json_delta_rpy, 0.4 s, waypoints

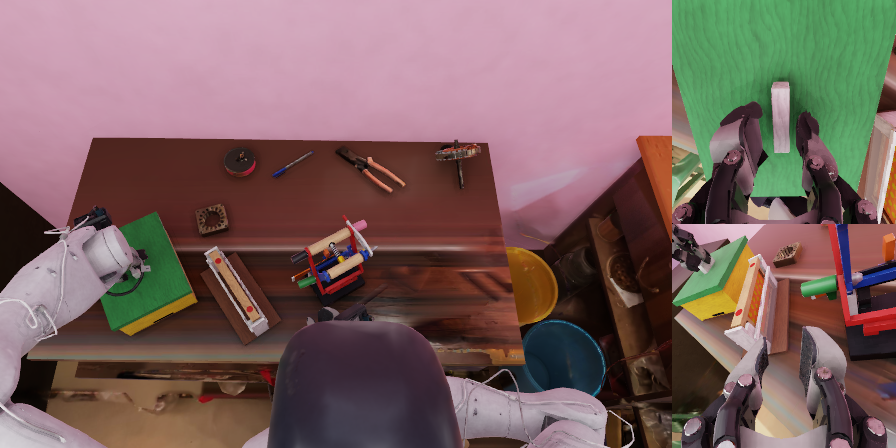R 341 42 127, 72 67 -17, 56 -72 -41, 28. L 467 465 124, 30 17 -94, 49 -87 0, 27. Camera 78 14 1111, 45 -2 -90, -1 -100 1

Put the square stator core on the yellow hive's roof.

{"right": {"position": {"x": 0.0, "y": 0.2, "z": 0.2}}, "left": {"position": {"x": 23.6, "y": -35.7, "z": 25.4}, "rotation": {"roll": -0.3, "pitch": 0.1, "yaw": -2.5}, "grip": 0.68}}
